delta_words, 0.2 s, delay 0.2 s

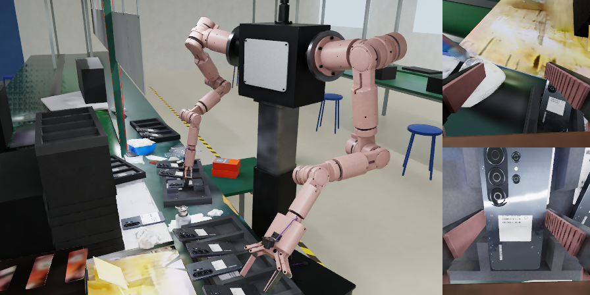R -178 822 1729, -18 98 -4, -17 1 98, 78. L 80 657 799, -56 68 -48, -64 2 77, 81. Base. Camera 849, 0 34 94, 100 0 0

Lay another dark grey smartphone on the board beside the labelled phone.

R left 14 up 49 near 21 tipaway 1 ccw 1 tipright 1 close 13 L right 0 tipaway 0 B500500500
